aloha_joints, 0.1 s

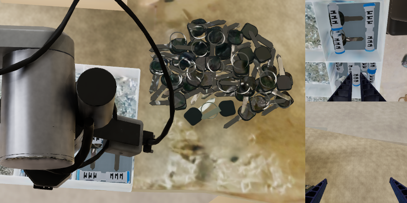R joints -23 -39 -9 -105 -46 66 -96, 542 -318 146, 80 21 -57, 26 -96 1, 103. L joints -76 49 -72 -115 74 86 96, 301 98 49, 1 0 -100, -100 2 -1, 15. Camera 151 7 854, 27 -4 -96, 5 -100 6
[-1.322, 0.849, -1.255, -2.006, 1.299, 1.503, 1.674, 0.14, -0.407, -0.680, -0.161, -1.831, -0.798, 1.160, -1.670, 1.00]

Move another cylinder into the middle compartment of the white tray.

[-1.295, 0.831, -1.281, -1.980, 1.266, 1.481, 1.676, 0.26, -0.407, -0.680, -0.161, -1.831, -0.798, 1.160, -1.670, 1.00]
